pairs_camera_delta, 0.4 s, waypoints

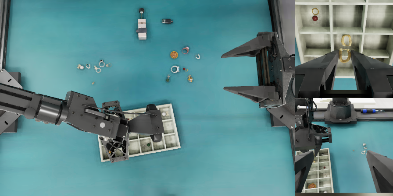R 169 -55 542, -100 3 8, -1 -98 20, 64. L -84 101 734, -2 20 98, 18 97 -19, 14. Camera 794, 0 -20 -98

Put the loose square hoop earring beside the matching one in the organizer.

R: position x=+0 y=+0 z=+0 rotation rx=+0.1 ry=+0.0 rz=+0.0 | L: position x=+3 y=+1 z=+10 rotation rx=+0.0 ry=+0.4 rz=+0.1 grip=-14
